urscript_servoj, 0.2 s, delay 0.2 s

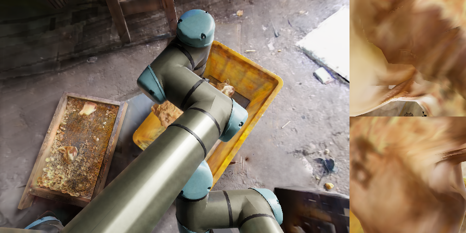R joints 97 -85 140 -169 -82 191, 439 -5 350, 40 18 -90, 1 -98 -19, 60. L joints 54 -62 87 -116 -88 -27, 617 -45 392, 4 3 -100, 15 99 3, 5. Camera 353 -44 967, 25 8 -96, 7 -100 -6
servoj([1.6871, -1.4900, 2.4349, -2.9556, -1.4372, 3.3338]) # right
rq_move(80) # right
servoj([0.9370, -1.0874, 1.5124, -2.0296, -1.5330, -0.4712]) # left
rq_move(241) # left

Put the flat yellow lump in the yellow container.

servoj([1.6220, -1.4965, 2.4663, -2.9716, -1.4145, 3.2832]) # right
rq_move(81) # right
servoj([0.9030, -1.0503, 1.4783, -2.0179, -1.5316, -0.4951]) # left
rq_move(206) # left
